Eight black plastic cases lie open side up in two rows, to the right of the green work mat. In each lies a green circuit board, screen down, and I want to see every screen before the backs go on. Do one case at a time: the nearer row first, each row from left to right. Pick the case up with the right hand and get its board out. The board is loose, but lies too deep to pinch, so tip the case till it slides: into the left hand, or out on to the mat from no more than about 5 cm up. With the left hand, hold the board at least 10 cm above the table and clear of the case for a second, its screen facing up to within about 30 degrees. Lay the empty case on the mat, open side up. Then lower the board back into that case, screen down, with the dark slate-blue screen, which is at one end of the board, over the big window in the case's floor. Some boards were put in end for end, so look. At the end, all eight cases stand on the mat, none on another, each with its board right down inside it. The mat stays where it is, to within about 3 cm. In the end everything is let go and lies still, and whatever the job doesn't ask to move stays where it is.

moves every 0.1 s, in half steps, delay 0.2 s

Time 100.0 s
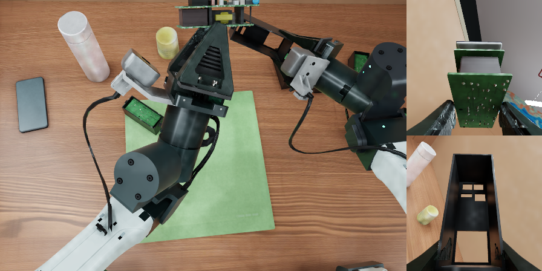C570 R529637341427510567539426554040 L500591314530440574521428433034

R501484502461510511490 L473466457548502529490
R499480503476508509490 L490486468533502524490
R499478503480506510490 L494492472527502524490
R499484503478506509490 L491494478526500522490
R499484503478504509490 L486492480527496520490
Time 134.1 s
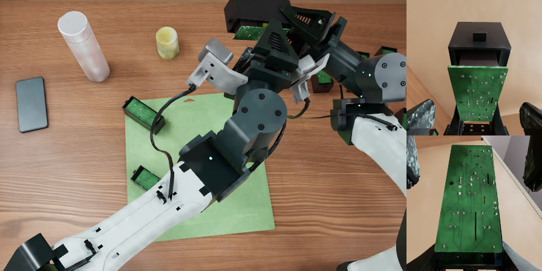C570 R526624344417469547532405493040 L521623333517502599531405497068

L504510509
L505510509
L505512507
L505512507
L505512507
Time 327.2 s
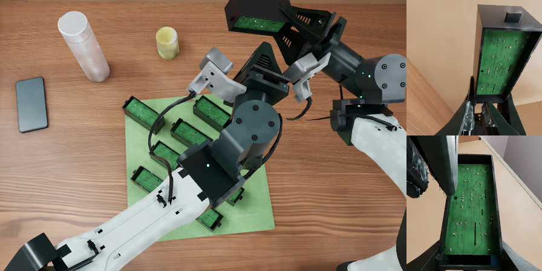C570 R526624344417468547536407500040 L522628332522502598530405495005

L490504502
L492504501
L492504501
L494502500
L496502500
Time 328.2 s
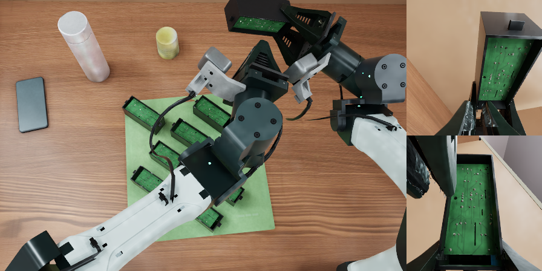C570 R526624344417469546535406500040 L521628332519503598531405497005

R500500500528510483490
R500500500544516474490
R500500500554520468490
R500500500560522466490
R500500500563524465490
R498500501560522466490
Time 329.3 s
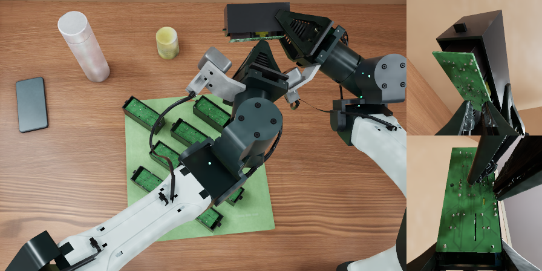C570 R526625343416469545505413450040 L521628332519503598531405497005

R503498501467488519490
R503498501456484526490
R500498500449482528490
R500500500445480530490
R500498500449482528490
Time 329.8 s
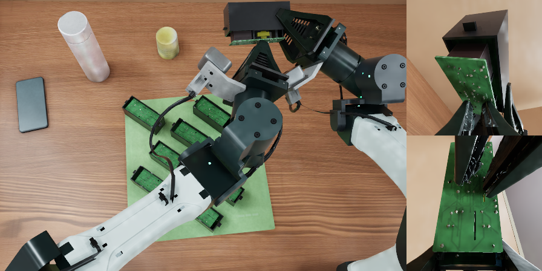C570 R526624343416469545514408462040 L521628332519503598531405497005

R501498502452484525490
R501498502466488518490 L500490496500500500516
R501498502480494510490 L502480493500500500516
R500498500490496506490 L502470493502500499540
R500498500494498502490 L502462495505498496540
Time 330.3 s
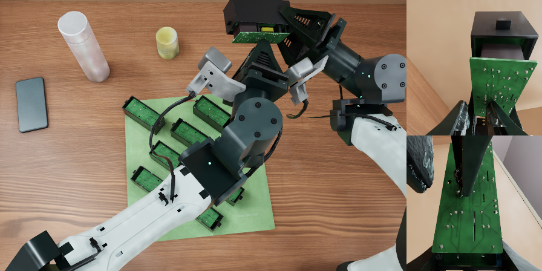C570 R526624343417469546530405490040 L521628332519504598532405498016

L502468493505498496530
L500478494504498499512
L498488494
L500490494
L500490494
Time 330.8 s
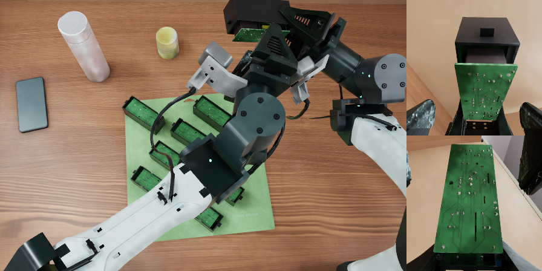C570 R526624344417469546531405493040 L521625333518502598530405497068

L500488500
L497488508
L498490511
L501498513
L498502518
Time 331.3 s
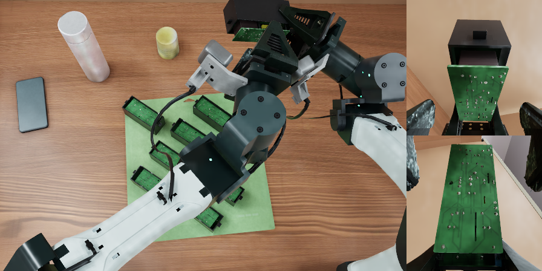C570 R526624344417469546531405494040 L521623333517502598530405496068

L498508518
L501512514
L506516510498504505500
L506516510496504506500
L506516510496504506500
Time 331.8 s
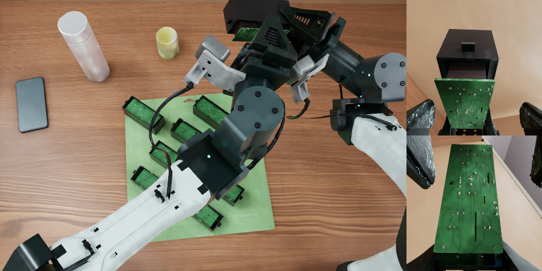C570 R526624344417469546531405494040 L520621334516500599528404495068

L506514510
L507512508
L507512506
L503508503
L501504502
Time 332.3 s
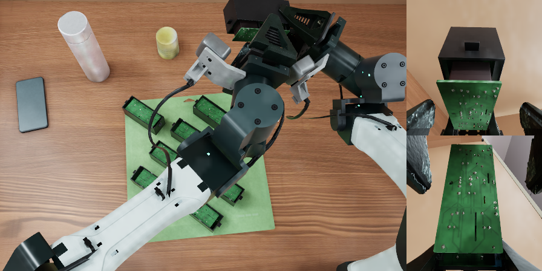C570 R526624344417469546531405494040 L520622335518501598530405496068

hold
hold
L498500501500498500460
L498500501500498500460
L498500501500498500479
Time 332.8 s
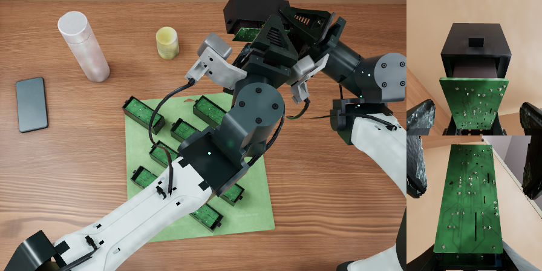C570 R526624344417469546531405494040 L521623335518502598531405496068

L500498500502500499492
L500498500502500499492
L500500500500500500492
L502500493
L502500484
L502502473
L503504464
L502504456
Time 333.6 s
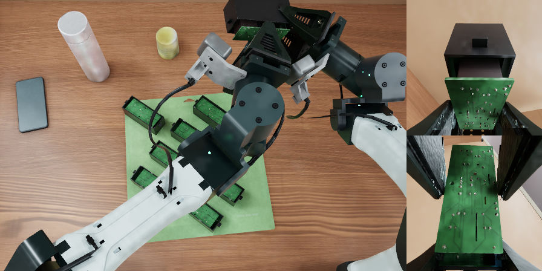C570 R526624344417469546531405494040 L521623335518502598531405497034

L503506452
L502498444
L501490435502502499490
R503508501490504502490 L491464433512508493490
R504514499482506503490 L479438435524514489490
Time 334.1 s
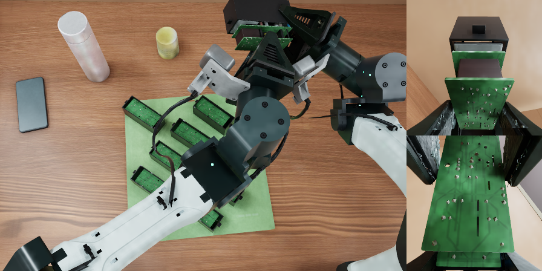C570 R526624343416469545531405493040 L521623331516502599531405497034

R506522498469508503490 L459420445534514487490
R504534499457510506490 L454412449539518491490
R502542499451510506490 L457426455540520499490
R501542497449510507490 L458440463543518507490
R500542496449510507490 L459446467545516510490
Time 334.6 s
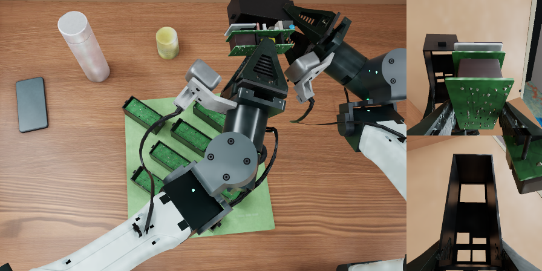C570 R528623343419476554532406507040 L517610320523481595520405476034

R500542494449510507490 L463450465546516514490
R499544496447510508490 L463452465548516518490
R499542496448510510490 L463450461548514518490
R499534498450510509490 L465454460548512520490
R497522499452510510490 L468456457549512522490
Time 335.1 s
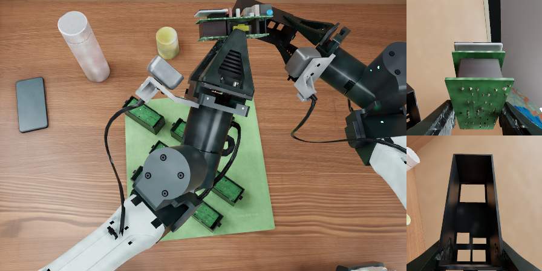C570 R529629342424495565536414536040 L506598317527454584520417448034

R497510499456510509490 L469460458548510524490
R497506497459510510490 L471464458547508527490
R497508497457510510490 L472466455547506527490
R497510497456508509490 L473468457546506529490
R494504500471506507490 L489484466531506524490
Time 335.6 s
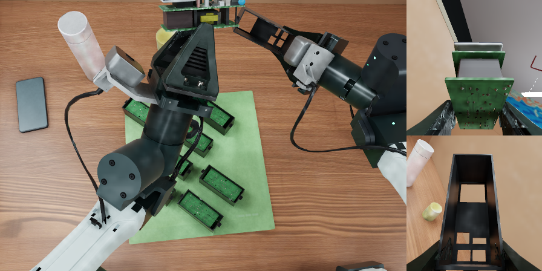C570 R530635341430516569543432560040 L496588313533433566527440425034

R494502500475504508490 L495490470526506522490
R491512499471504507490 L493490471525506520490
R491514499471504507490 L486490475524502518490
R489510504479502506490 L495498483517502515490
R489516504483500507490 L498498484511504513490
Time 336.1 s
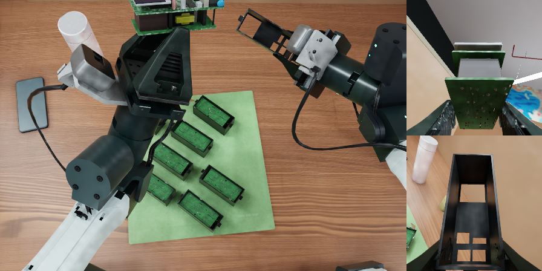C570 R531636340433529569548446569040 L490583309540424551533460414034

R489520504483498505490 L494494485510504509490
R489524504483498505490 L490490485509502507490
R488522507484498504490 L489488483508504505490
R488524507484498504490 L488484481508504505490
R488526507484498504490 L488482479510504503490
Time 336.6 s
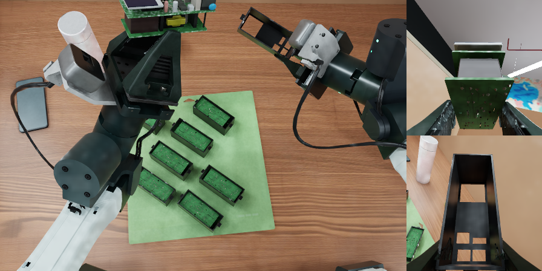C570 R532636339435533568551454572040 L487582308546424546537470412034

R488524507486498503490 L493482477509506501490
R488522507488496502490 L496482478506506500490
R486522508490496502490 L497486482504506499490
R486522508490496502490 L498486484504504499490
R486522508490496502490 L498486484503504497490
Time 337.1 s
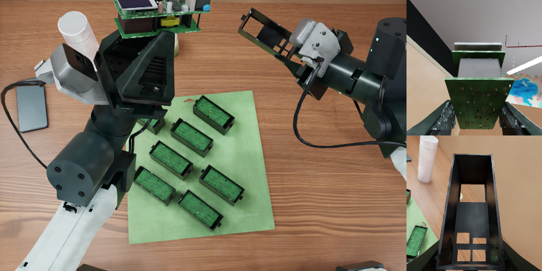C570 R532636339435535567553457573040 L486582308547424544538473412034

R489518504493496503490 L496486484503504497490
R492508501 L496486484
R493500498 L496488484
R493500498 L498490488
R496500500 L500494494
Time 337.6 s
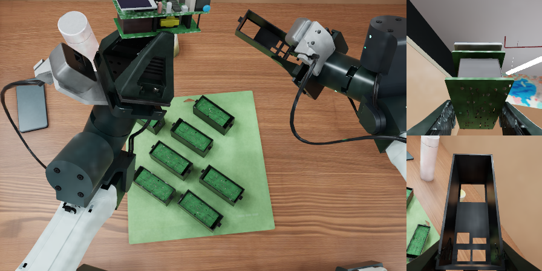C570 R531639340435538566553460575040 L486581307548423543537473411034

hold
hold
hold
hold
hold
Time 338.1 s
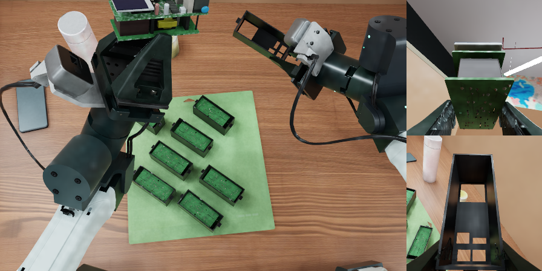C570 R530639340433537565552461576040 L486580306547422542536474410034

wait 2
R502518482497502499490
R503536464494502500490
R505558442485502499490
R507564429481504501490
R505562425481506501490
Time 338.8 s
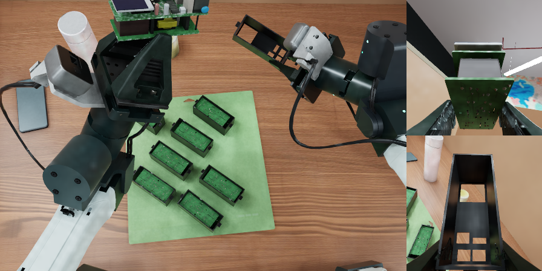C570 R530642338433538564552462577040 L486580306547422542536474410034

R505568425479506502490
R508574428477508501490
R509578430477508501490
R508556450482508498490
R507558452482508498490
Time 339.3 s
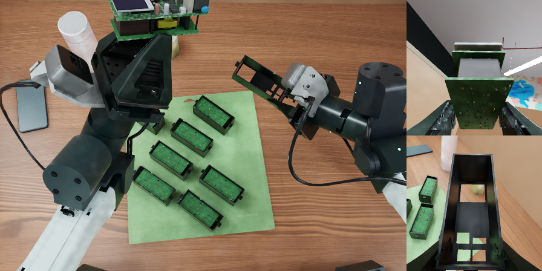C570 R531652326433543560553471580040 L486580306547422542536474410034

R508566448480508499490
R508584437476508499490
R508588437476508499490
R505588440476508499490
R504588445477508501490
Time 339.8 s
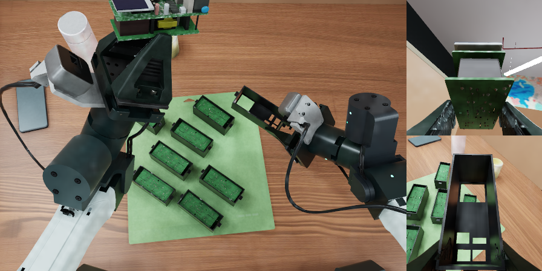C570 R531664316434549557555481581040 L486580306547422542536474410034

R503590454478510500490
R502594461478510500490
R502584467480508499490
R501588476484506498490 L512514519496502501490
R498598484488506496490 L523526536490504502490
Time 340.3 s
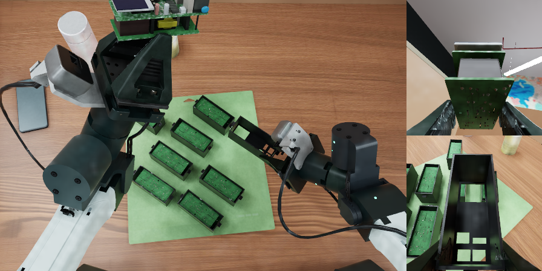C570 R530681306435556551558493581040 L486580306547422542536474410034

R500584483487504494490 L522526539490504502490
R502584482487504494490 L530540544476508505490
R499576492494504496490 L540546547466514507490
R498588490492504495490 L546552542459518505490
R502594484487504494490 L547550531458520503490
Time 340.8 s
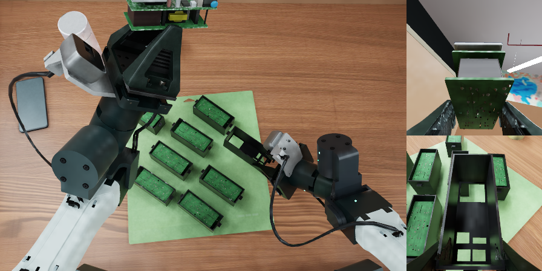C570 R528693306435556551559495581040 L489585312550428548535466413034

R505584485489504494490 L545550523458520501490
R506578483489504494490 L544546513460520501490
R506566483491504493490 L542542503460520501490
R508558482492502495490 L541544501460518501490
R508544482493502494490 L540542497459516499490
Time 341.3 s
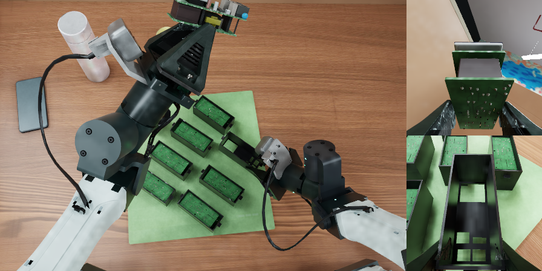C570 R526706307435557550559496581040 L499598320560451563529440426034

R510538481492502495490 L542542497461516498490
R510528481493502494490 L539538496461514498490
R510524481494502496490 L537538496459512499490
R510520481496502495490 L534538493458510497490
R510520481494502496490 L534536493460510496490
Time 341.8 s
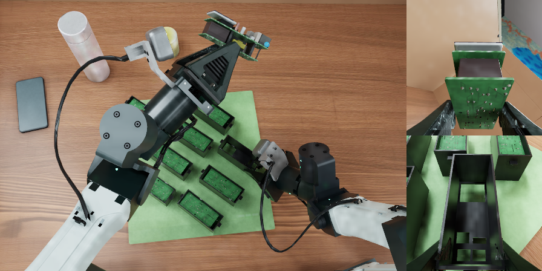C570 R526711307435558550559497581040 L508613321570478568526419448034

R510520481494502496519 L533538491460508496490
R510520481494502496519 L534540493459508499490
R512508482496502495512 L534546493457506500490
R514496486 L535548497455506500490
R518478486 L538556498454506503490
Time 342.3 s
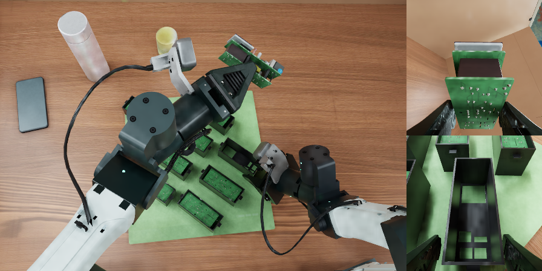C570 R526712306436559549559498581057 L515625319575502566526408472034

R522462489 L539564500452504504490
R527452485 L537566496452504504490
R530444484507500502500 L537566496452504504490
R537436484508506503500 L535566495453504505490
R544432487508512503500 L538568492453504505490
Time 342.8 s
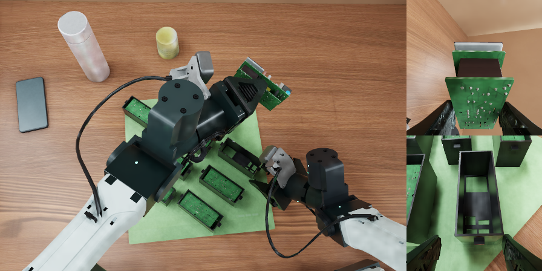C570 R530709302438562548561500580057 L521638317576527559532405503034

R558434499510526503500 L537570490451504506490
R566436511510536503500 L536570488451504506490
R549454515509528501500 L528548494467502502490
R556460523506534500506 L527548492467502502490
R569460529504542500506 L526556490462502506490
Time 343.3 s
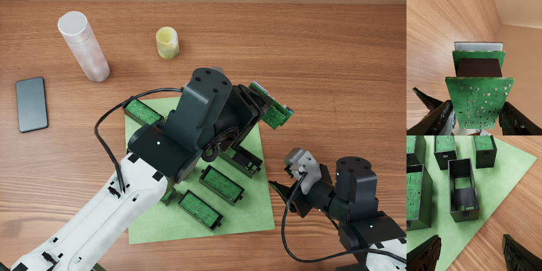C570 R540698298444561556570499572057 L525653315573552545539415534034

R558466527504536500500 L525548492469502503490
R561458536509538501507 L524556491465502505490
R574458540506544500507 L523562487459502510490
R561462534504536500500 L522550489468502506490
R566462537506538500506 L522558489466500507490
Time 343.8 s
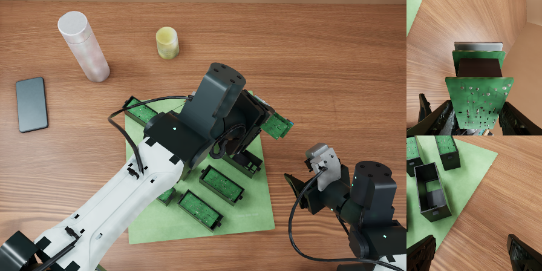C570 R552694301459560569585498553068 L528663313569565532544428553034

R574464540506542500506 L518564486461500511490
R561466534506536500500 L518554491469500508490
R567466540508538499500 L513564490469500508490
R578466545508542499500 L510572487465500509490
R569468540506536500500 L509564490471500507490
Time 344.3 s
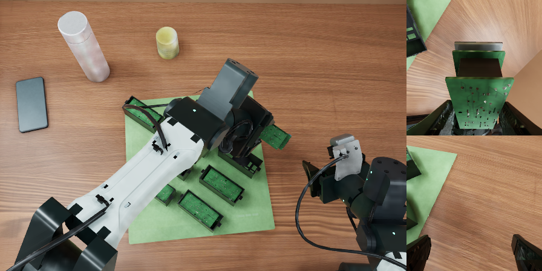C570 R563692306476560576595498532075 L529673312563576517549445568034

R566470539506524498500 L498570490478500504490
R563468540506514500500 L490566491486500501490
R553468537507506497500 L489564487487500501490
R527468526509498496500 L475572484481500507490
R508470516509494496500 L470566488480500510490
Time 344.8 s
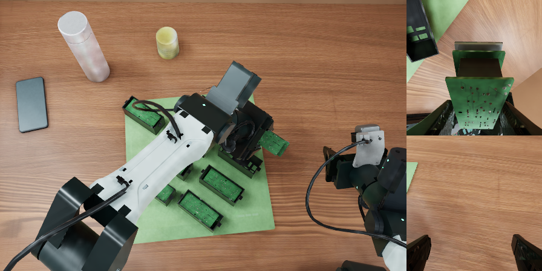C570 R576692311491561579599499513075 L530681311561579509550453572034

R506466515510496498500 L465560492480500510490
R506466515510498498500 L469554491482502509490
R508468516509498496500 L475548490485502506490
R508468514509498496500 L479544491485502506490
R506474510507498497500 L477544492485502506490
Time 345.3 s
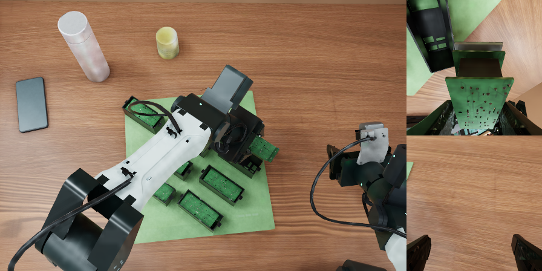C570 R578693312490562578599499513075 L526687310557582504552460576034

R502486506 L479544491485502506490
R501492502 L481540495487502505490
R501494502 L481536495487502505490
R501496502 L485532495489502504490
L490526497492500501490
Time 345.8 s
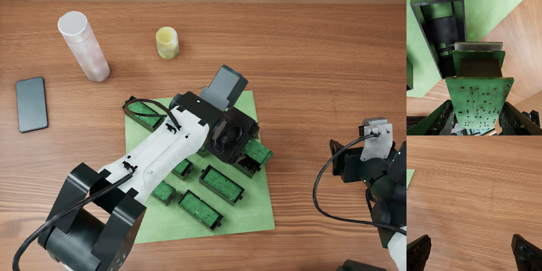C570 R579689314490559580599498514075 L523691309554584500554465577034

L495522498494500500490
L495522498494500500490
L495522498494500500490
L495522498494500500490
L495520498494500500490
L495516498
L497510497
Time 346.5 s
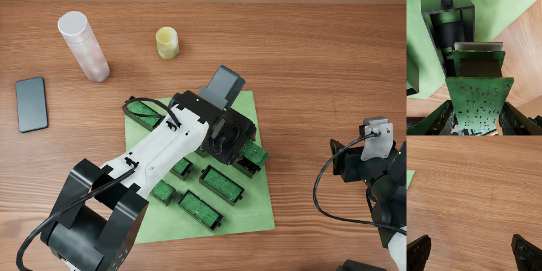C570 R579689314490558581599497514075 L522693309553584498554468578034

L499506496
L499506496
L499506496
L499504496
hold
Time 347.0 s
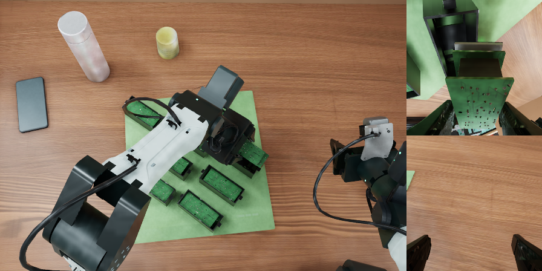C570 R579689315490558581599497514075 L522694309554584497554469578034

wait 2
L498506501496498501490
L497510503495498504490
L495514504491496505490
L496512506491496505490
L500500511495496504490
L503492514
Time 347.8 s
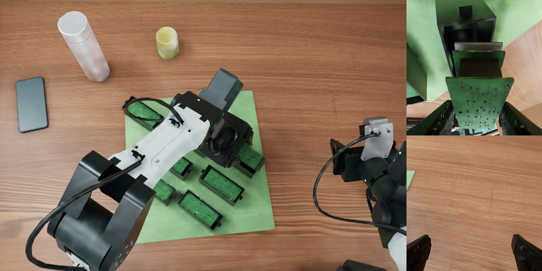C570 R579689315490558581599497514075 L520698308551586493555474579034

L503490514501496502490
L502490512
L503490514
L503488514
L503488514
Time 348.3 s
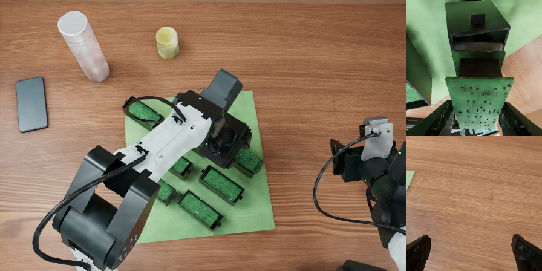C570 R579689315490558581599497514075 L520700307549586490555478580034

L503488514
L503488514
L502490512
L501494508
L500498504
hold
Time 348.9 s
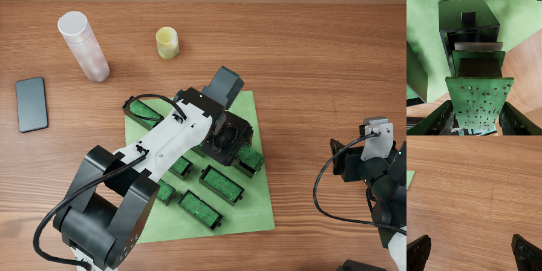C570 R579689315490558581599497514075 L520699308550586491554477581034

hold
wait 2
L494500500
L487502499498500501490
L487502499
L486502497496502501490
